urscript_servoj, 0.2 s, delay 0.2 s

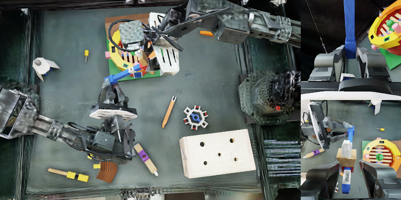R joints -13 -2 -5 12 72 -20, 51 -33 298, -10 45 -89, 99 13 -4, 34. L joints -23 31 -3 63 116 106, 27 78 213, 96 21 -16, 1 -62 -79, 17. Camera -191 -26 901, 23 -2 -97, -5 -100 0
servoj([-0.2309, -0.0389, -0.0936, 0.2127, 1.2518, -0.3562]) # right
rq_move(118) # right
servoj([-0.4085, 0.5385, -0.0560, 1.0914, 2.0217, 1.8430]) # left
rq_move(185) # left

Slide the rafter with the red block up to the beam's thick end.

servoj([-0.2178, -0.0215, -0.1038, 0.2000, 1.2688, -0.3409]) # right
rq_move(110) # right
servoj([-0.4069, 0.5358, -0.0529, 1.0979, 2.0172, 1.8389]) # left
rq_move(255) # left
